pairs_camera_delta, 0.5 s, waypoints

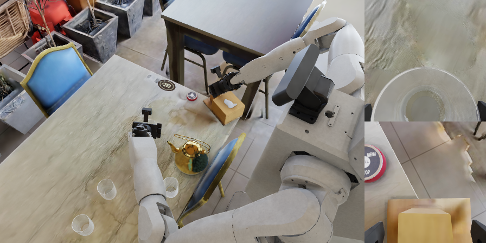R 178 -169 1479, -27 7 96, 86 -43 27, 74. L -160 30 1384, 9 -14 99, 99 9 -8, 88. Camera 1236, -1 -56 -83

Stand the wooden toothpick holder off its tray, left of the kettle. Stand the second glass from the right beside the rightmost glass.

R: position x=-1 y=+5 z=+8 rotation rx=+0.0 ry=+0.5 rz=+0.1 grip=-43 | L: position x=+2 y=-3 z=+8 rotation rx=-0.3 ry=+0.1 rz=+0.1 grip=-41
